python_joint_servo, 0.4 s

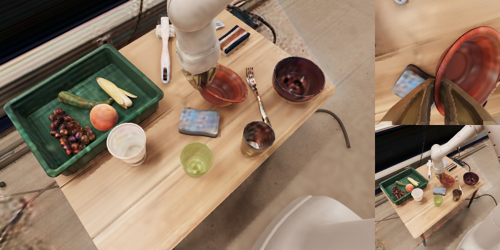R joints 13 41 30 92 -21 63 -110, 550 -19 96, -10 -6 -99, -30 -95 9, 13. Camera 297 271 618, 33 -31 -89, -69 -72 -1
arm.servo_j([0.233, 0.712, 0.523, 1.598, -0.371, 1.092, -1.914])
arm.gripper.move(0.013)

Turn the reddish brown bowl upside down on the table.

arm.servo_j([-0.011, 0.692, 0.641, 1.578, -0.221, 0.925, -2.190])
arm.gripper.move(0.000)
